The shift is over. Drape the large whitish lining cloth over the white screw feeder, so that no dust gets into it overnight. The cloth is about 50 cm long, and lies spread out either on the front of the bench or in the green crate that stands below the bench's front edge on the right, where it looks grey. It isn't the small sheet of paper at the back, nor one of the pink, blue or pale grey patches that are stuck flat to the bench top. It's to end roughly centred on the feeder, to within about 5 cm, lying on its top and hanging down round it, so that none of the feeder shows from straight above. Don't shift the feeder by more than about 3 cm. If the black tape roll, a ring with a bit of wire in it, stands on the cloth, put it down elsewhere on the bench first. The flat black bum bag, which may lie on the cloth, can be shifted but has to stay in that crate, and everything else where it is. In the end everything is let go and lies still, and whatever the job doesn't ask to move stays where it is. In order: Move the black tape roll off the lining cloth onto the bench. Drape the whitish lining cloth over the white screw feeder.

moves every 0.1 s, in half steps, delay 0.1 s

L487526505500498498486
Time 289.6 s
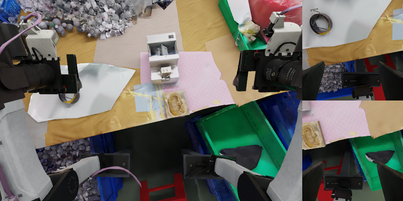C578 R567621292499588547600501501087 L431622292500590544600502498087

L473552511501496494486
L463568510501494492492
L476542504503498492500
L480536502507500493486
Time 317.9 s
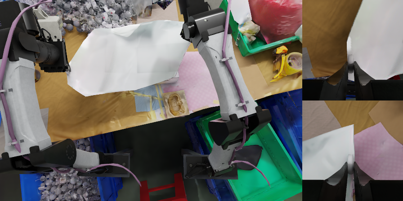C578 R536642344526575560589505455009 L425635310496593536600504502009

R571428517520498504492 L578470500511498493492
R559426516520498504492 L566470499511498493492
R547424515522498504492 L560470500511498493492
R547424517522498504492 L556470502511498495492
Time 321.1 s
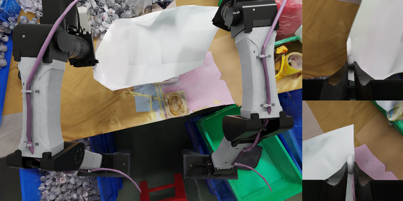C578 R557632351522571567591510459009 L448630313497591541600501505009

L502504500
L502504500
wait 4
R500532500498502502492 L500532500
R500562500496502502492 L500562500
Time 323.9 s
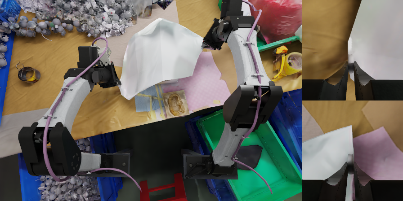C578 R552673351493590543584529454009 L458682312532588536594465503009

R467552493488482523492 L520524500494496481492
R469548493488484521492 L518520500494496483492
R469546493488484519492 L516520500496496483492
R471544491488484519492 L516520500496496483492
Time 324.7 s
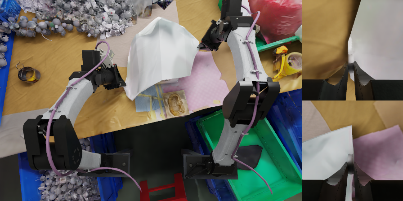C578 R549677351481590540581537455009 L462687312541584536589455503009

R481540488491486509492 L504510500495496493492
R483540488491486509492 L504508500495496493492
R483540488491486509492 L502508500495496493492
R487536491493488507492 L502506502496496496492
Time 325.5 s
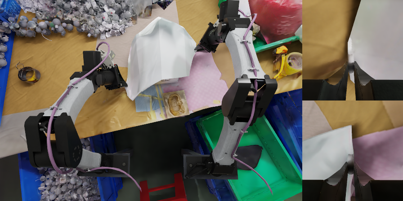C578 R546681351475590537581540458009 L464688312544583534588452503009

R503508494 L496500502
R503508494 L496502502
R502508496
R502508496
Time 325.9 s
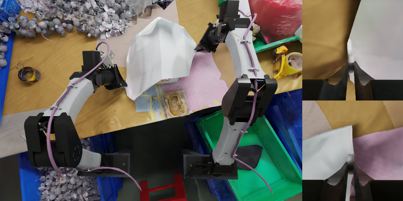C578 R546681351474589537582540459009 L463688312544583534588452504009

R502506496
R502506496
R502504498
hold
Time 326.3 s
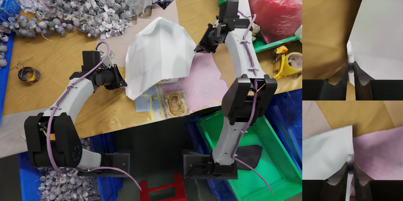C578 R546681350474590536582540459009 L463688312544583534587452505009

R502500500500500500528 L498502500500500502528
R502500500500500500528 L498500500500500500528
R502500500500500500521 L500500500500502500521
hold
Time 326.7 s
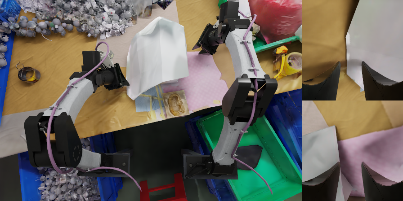C578 R546682350474590536582540459035 L463688312543583535588452506035

R496496502
R496496502
R496496502
R527476493 L473476485
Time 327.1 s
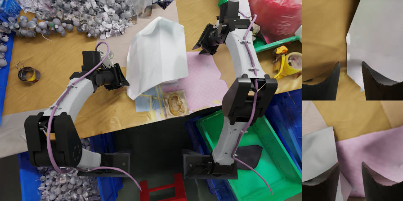C578 R546682350474590536582540458035 L463688312543583534588452506035

R556456482 L445454470
R575436477507496489500 L435426467513506513500
R574412483518490480500 L442402476528514525500
R558390482527482471500 L454394477532520537500
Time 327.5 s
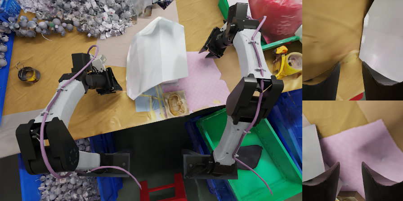C578 R556683345477592530582535455035 L455684305541586530589455510035

R549374475530478467500 L454400475532520543500
R546378466528478465500 L452402477529518547500
R548394463524480464500 L450398479531518547500
R537428470517486474500 L464422496527514535500
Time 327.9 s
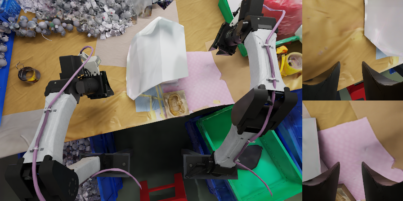C578 R562669342486591539591528468035 L449671297528589535596471498035

R526450483512492483500 L479446510522510522500
R513464491507496491500 L491468513513506513500
R507468495507498495500 L497474512509504509500
R504466496508500497500 L499474512509504507500
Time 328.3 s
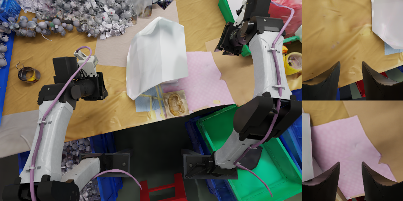C578 R566666340491591541594521473035 L445666296520590540598482493035

R502466496508500497500 L501472512510504505500
R502468496508500499500 L501476510510502503500
R502472496506500499500 L501482506508502501500
R500486498 L500488504
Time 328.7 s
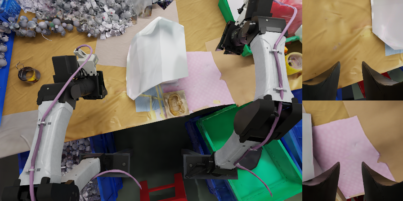C578 R566662339492590543594521474035 L445664297518589542598484491035

L500494504
hold
hold
hold
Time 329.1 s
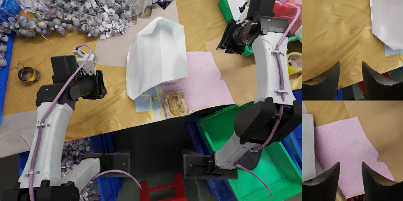C578 R566661339493589544594521474035 L445663297518588543598484490035

hold
hold
hold
hold
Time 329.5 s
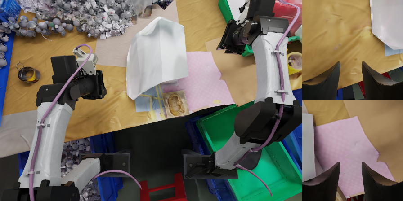C578 R566661339493589544594521474035 L445663297518588543598484490035

hold
hold
hold
hold
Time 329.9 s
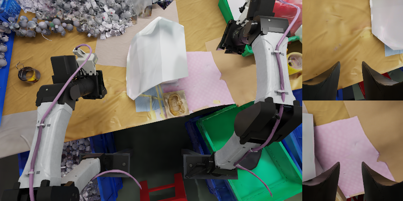C578 R566661339493589544594521474035 L445663297518588543598484490035

hold
hold
hold
hold
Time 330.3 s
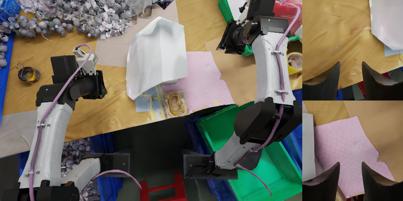C578 R566661339493589544594521474035 L445663297519588543598484490035

done
